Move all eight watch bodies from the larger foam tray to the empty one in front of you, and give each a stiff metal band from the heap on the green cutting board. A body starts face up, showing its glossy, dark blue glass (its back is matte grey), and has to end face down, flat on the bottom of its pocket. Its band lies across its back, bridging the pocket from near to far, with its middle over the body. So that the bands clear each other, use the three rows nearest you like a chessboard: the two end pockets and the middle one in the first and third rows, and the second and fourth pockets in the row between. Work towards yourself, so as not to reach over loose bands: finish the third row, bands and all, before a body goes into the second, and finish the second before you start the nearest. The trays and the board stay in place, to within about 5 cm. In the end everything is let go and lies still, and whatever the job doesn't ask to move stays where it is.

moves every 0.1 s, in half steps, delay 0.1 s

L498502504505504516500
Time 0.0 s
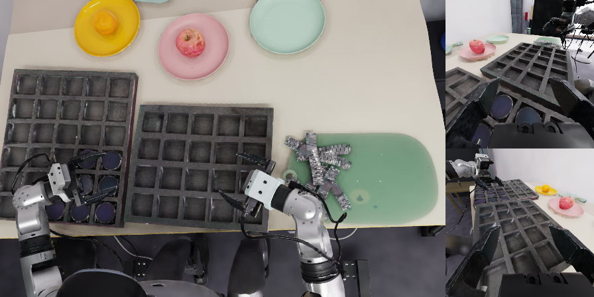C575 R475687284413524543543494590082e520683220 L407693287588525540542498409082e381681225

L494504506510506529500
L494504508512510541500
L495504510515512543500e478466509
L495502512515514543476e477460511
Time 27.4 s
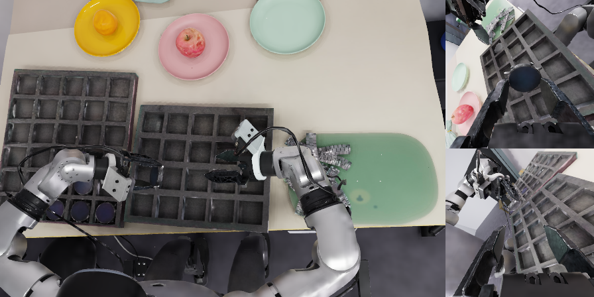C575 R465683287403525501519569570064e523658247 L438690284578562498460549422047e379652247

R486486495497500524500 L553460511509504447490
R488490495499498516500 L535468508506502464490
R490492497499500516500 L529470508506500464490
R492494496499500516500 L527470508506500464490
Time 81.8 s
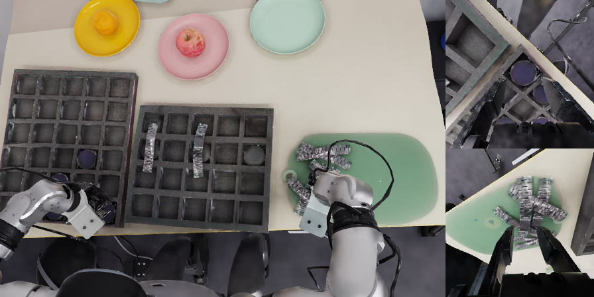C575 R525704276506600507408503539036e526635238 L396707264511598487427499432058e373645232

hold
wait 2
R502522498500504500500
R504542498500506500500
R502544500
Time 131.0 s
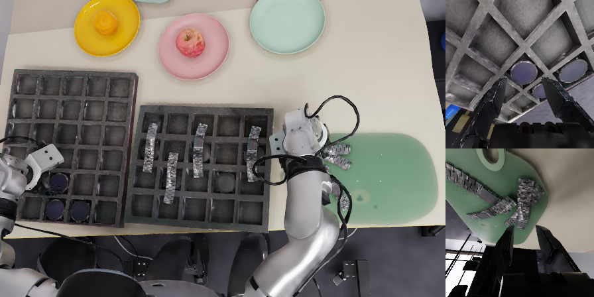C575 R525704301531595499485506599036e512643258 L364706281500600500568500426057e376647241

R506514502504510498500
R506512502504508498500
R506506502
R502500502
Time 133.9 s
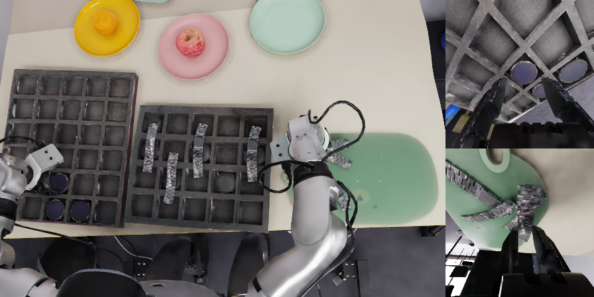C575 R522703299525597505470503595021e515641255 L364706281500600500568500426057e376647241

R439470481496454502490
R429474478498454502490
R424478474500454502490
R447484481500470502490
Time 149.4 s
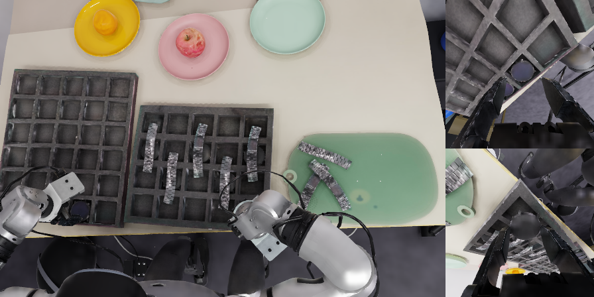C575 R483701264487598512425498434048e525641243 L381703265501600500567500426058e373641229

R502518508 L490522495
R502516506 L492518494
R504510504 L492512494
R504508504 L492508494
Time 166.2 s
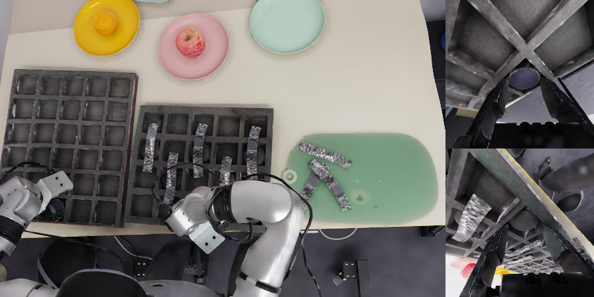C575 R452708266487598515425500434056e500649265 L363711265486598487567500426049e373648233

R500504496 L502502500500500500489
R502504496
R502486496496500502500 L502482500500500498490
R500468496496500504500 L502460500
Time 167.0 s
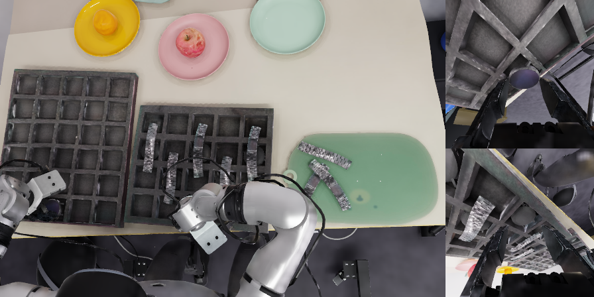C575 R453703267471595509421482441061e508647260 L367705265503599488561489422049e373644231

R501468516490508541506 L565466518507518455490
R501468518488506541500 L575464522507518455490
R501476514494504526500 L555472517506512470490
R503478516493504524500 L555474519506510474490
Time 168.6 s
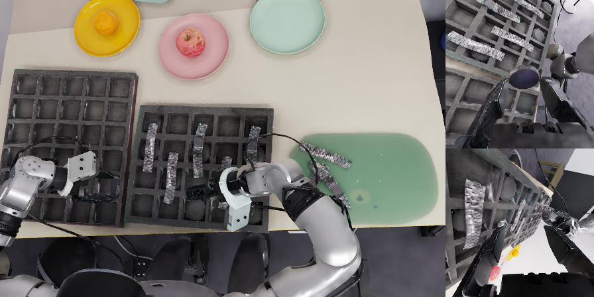C575 R458690277420559495445423467064e521650250 L414692277565575494523472407049e375648238

R511476521488504527500 L587466523516510469490
R511478521487504525500 L581466521516508469490
R509480522486504527500 L581466519516508467490
R511480521486504529500 L581466519518508465490
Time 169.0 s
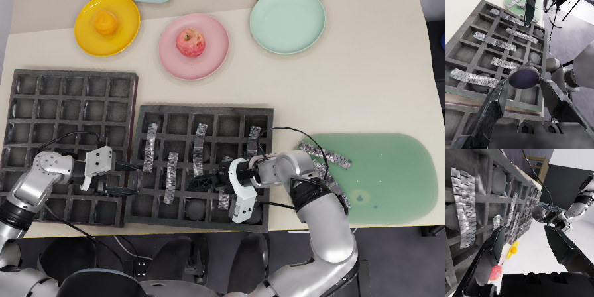C575 R459687280410543492460412477064e520653251 L430688281579562496514477404049e377652242

R509482518487504525500 L571470516516508469490
R509482518487504525500 L567470516516508469490
R507482516485502525500 L561470517516506469490
R507486516485502525500 L557472515516506471490
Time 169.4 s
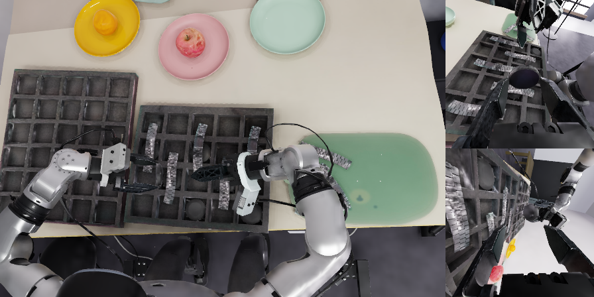C575 R460684283405530491472405484064e518655253 L440687283587549497507481402049e379656245

R509488514487502523500 L547472513518504473490
R507488510489502521500 L539474510516504473490
R504492508489502517500 L531476508515504475490
R504494506491502513500 L525476509515504481490
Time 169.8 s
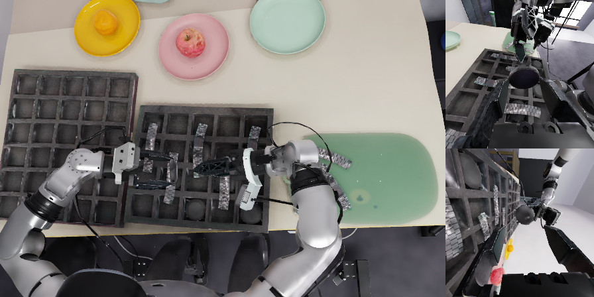C575 R460683285402517490484402491064e515658255 L447685284593536498503487401049e381661247

R502498504493500510500 L520478507513504485490
R500496504491500513500 L518480505513504483490
R498498502489500515500 L518482503513504479490
R498496504489500517500 L520480503517504477490
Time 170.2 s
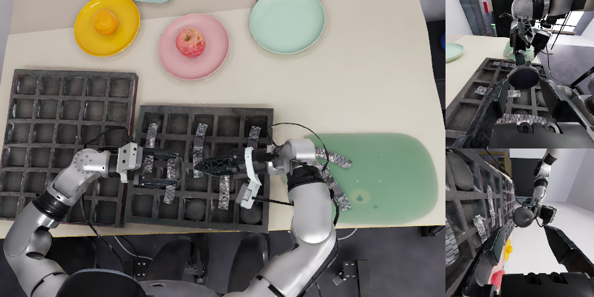C575 R460682285401508489492400497064e513659257 L450684285596528499501491400049e382664247

R498498502489500515500 L518480503517504479490
R500500502492500508500 L512480503513502487490
R504498502 L506482502508502494490
L504484500506502496490
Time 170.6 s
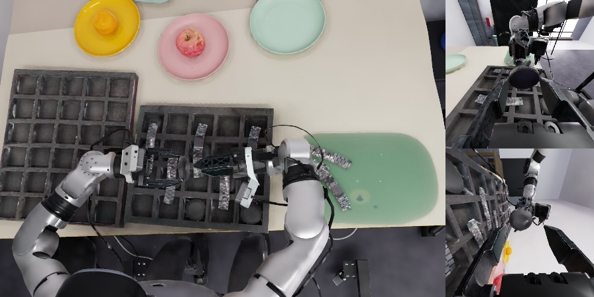C575 R460682285401500489499400501064e511661258 L452684286598520500501496400049e383667247

L504484500506502496490
L504484500506502498490
L504484500
L504488498
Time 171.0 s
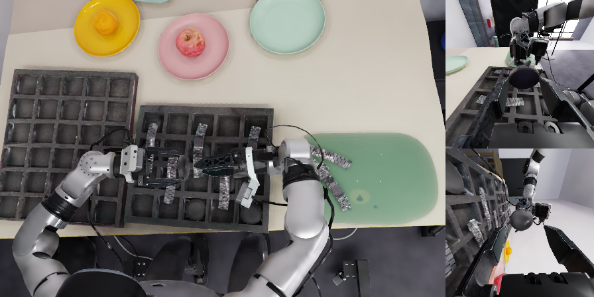C575 R460682285401500489499400502064e511661258 L452683286598520500500498400049e383667247

L502492498
L500496500
hold
hold
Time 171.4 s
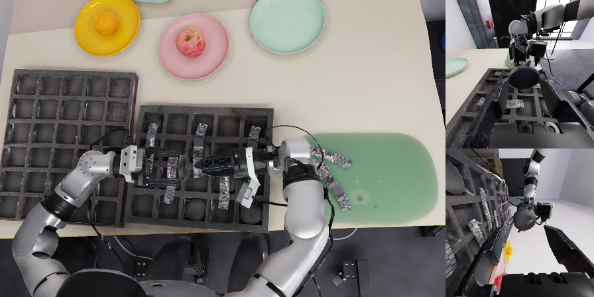C575 R460682285401500489499400502064e510661258 L453682286598519500500499400049e383667247

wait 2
R474496503
R450494507
R448488507
R458488504
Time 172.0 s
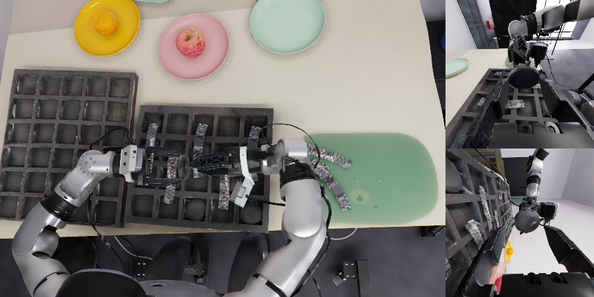C575 R454682286401503489497400502064e509661258 L452682286598519500500499400049e383667247

R474490503
R480494499
R488494499
R490494499
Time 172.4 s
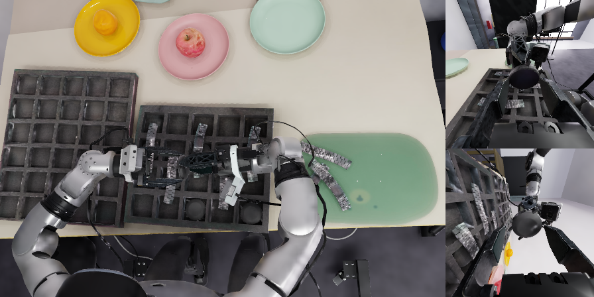C575 R452682287401502490497400502064e508662259 L452682286598519500500499400049e383667247

R494496498500500504472
R494496498500500504472
R496496498500500504483
R496498498500500502489
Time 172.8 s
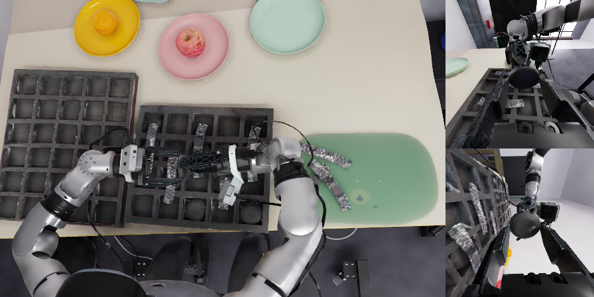C575 R451682287401502490498400501048e508662259 L452682286598520500500499400049e383667247

R496498498500500502489
R496496498500500502489
R498496500 L502498500500500498514
L502498500500500498510
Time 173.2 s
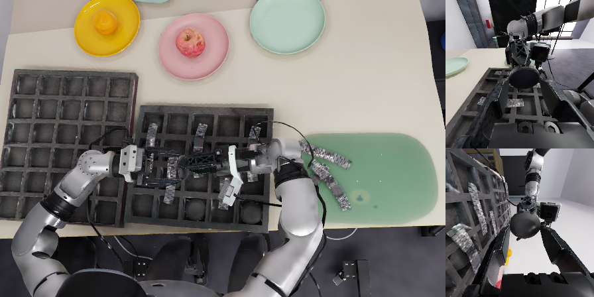C575 R451682286401501490498400501048e508662259 L452682286598519499500499400055e383667247

L502498498498500498506
hold
hold
hold
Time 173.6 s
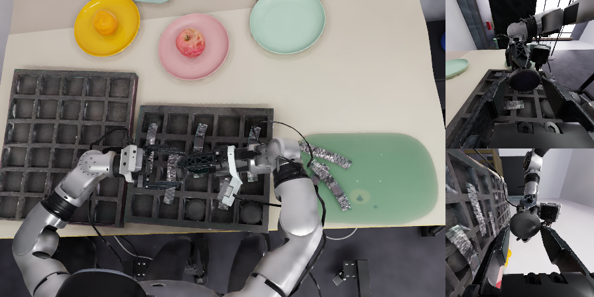C575 R451681286401501490499400502048e509662259 L453682286598518499500499400058e383667247

R508502500505500490490 L486502501
R514504499513500479490 L474502499500500502500
R506504496518500471490 L468504502501500512500
R494502492522500467490 L472504502501500520500
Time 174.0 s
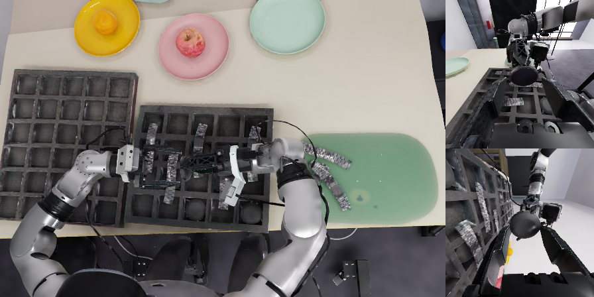C575 R453683286401513490488401496048e511660258 L449682286598521500500499400058e382665247

R481502489524500467490 L472506500500500528500
R473502486526498464490 L470510496498502530500
R465506484524498465490 L464512498498502530500
R461512480522496465490 L460512498498500530500
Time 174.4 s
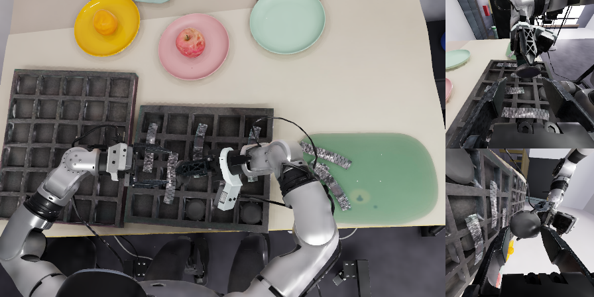C575 R449684284407536492466408481048e514656256 L444682286593536500500499400058e380660246

R457516478522496463490 L452512499500500530500
R455516479522496463490 L448514499500500530500
R453516477522496463490 L444514501500500530500
R450520475520496463490 L440514501498498530500
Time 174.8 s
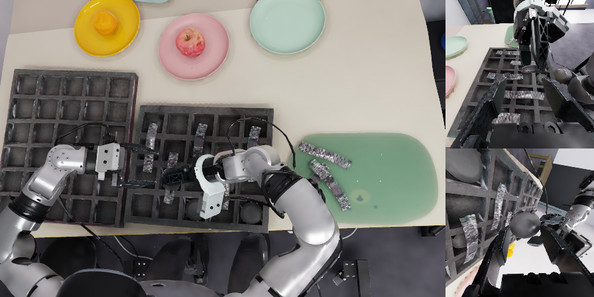C575 R442686280418557495447422467048e512653258 L436683286586551499499500400058e378655244

R448520473520494463490 L434514502498498530500
R448522475518494461490 L432514502500498530500
R453524477518494461490 L428514504500498530500
R455524479518494459490 L426514504500498532500
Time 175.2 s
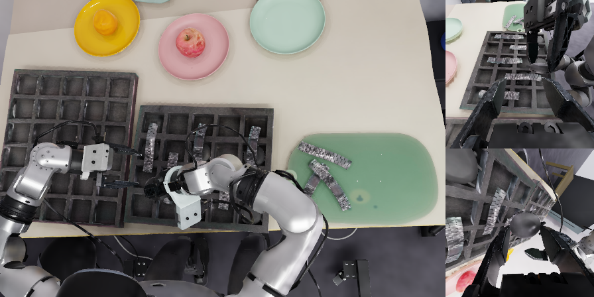C575 R432689275434575499434441454048e504650263 L425684285576565499499499400058e377651243

R459524480518494459490 L426514504500498532500
R459524482518494459490 L424514502500498532500
R467526488516494459490 L422514502500498530500
R469524492516496459490 L422514502500498530500
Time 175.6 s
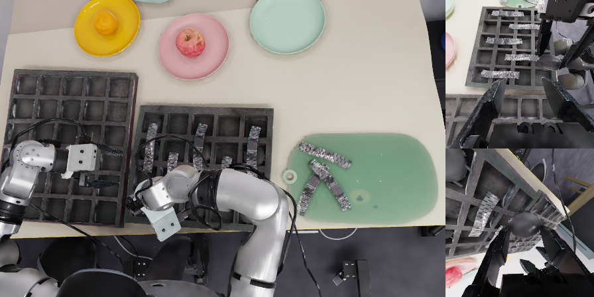C575 R424693270454589504426464443048e490646266 L413685286564577499499499400058e376648241

R478522497516494459490 L422514502500498530500
R482522499514494459490 L422512502500498532500
R492520504514494459490 L426510502500498530500
R498518504510494463490 L434510502500498528500
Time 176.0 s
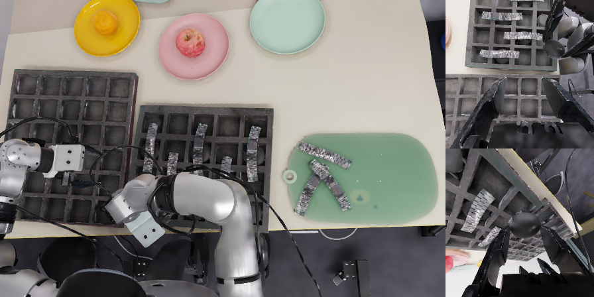C575 R419696268476596510425488435048e475643265 L401687286550586499499500400058e376647241

R502514508508498471490 L446510501499498522500
R504518508505500484490 L456508501499498518500
R505522510504502492490 L464506500499498514500
R505522510 L470504500499498512500e502484498
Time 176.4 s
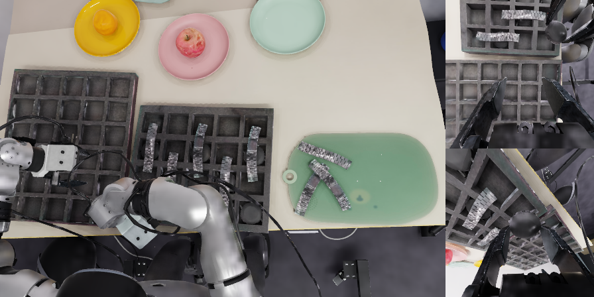C575 R419699268487598513426499433048e468643263 L395688286541591499499500400058e376646241

R504524508 L474504499499498510500e502484498
R504522508 L476508495496496508500
R502522508 L478514493496496508500
R502520506 L476508497498496508500
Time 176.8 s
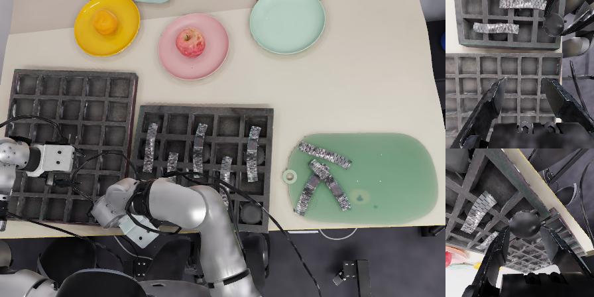C575 R419702268487598513426499433048e467644263 L392688286537593499499499400058e376644241

R502516508 L480506499500498508500
R502510508 L486504501498498506500
R502508506 L490504501
R502506506 L492502500
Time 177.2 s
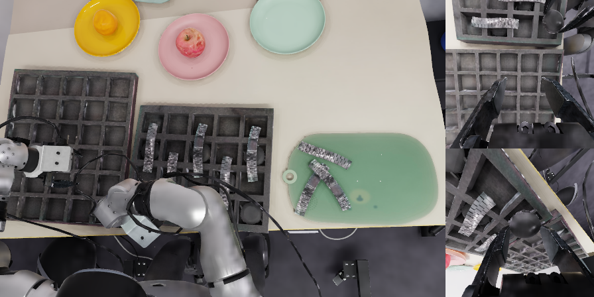C575 R419703268487598513426499433048e467645263 L390688286535594500499500400058e376644240

R502506504 L492504498
R502504504 L492502498
R502504504 L494502500
R502504504 L494502500
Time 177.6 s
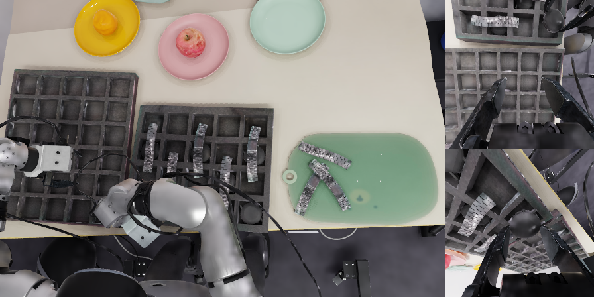C575 R419704268487598513426499433048e467646263 L389688286534594499500499400058e376644240

R502502504
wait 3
R500504502
R498506502
R498514502
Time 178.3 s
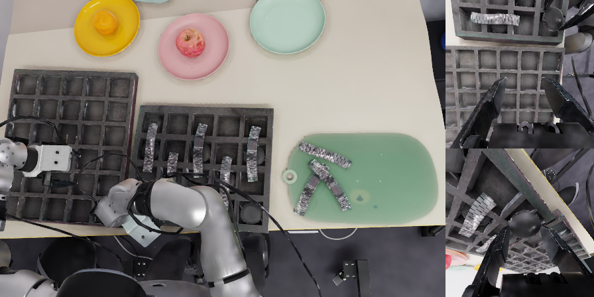C575 R420705269488598514425500434048e467646263 L389688286534594499500499400058e376644241

R498518500
R500514494
R499508486
R501504486
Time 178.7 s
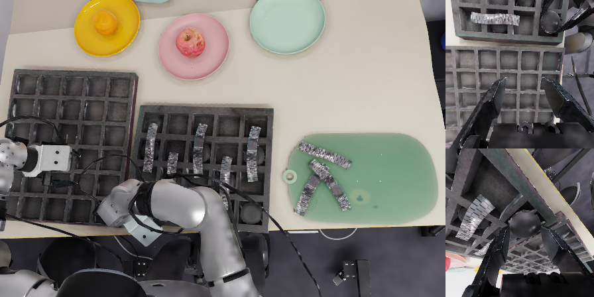C575 R419707269488598514425500434048e467648263 L389688286534594499500499400058e376644241

R501506490
R502510498
R502516498
R500512496500500498514
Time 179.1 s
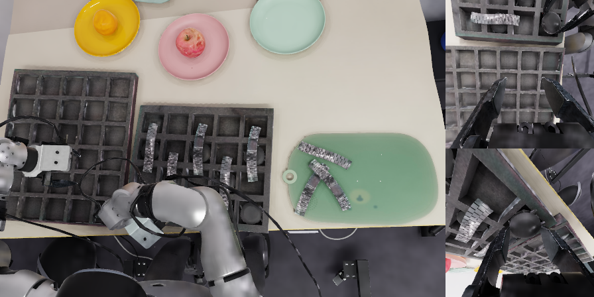C575 R420708268488598515425501434048e467648263 L389688286534594499500499400058e376644241

R500506494498498500508
R500502496
R500502494
R500502496
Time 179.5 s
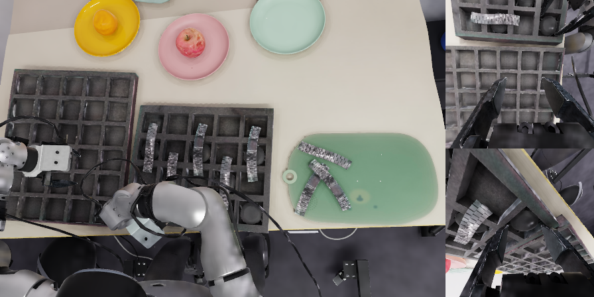C575 R420709268488598515425501434056e467649263 L389688286534594499500499400058e376644241

R500502496
R500500496
R500484496498504500500
R500466496498508500500
R506464500496524502500
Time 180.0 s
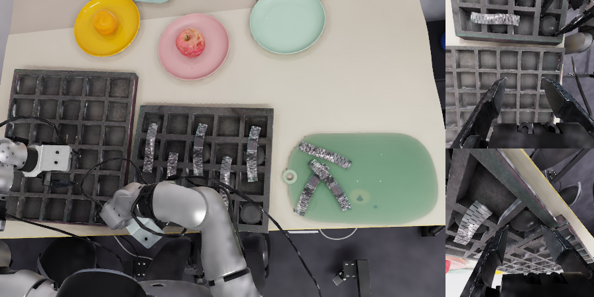C575 R420708268489598514424500435055e468648264 L389688286534594499500499400058e376644241

R508470504494538504500
R518478507492548506481
R524482505490548505481
R537484510492548504489
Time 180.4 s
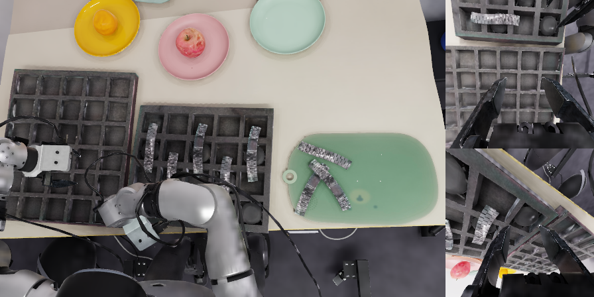C575 R423704269490599513410496456038e473647265 L389688286534594499500499400058e376644241

R541486510492548504500
R551486511492548504500
R555486513492548504500
R563486514492546504500
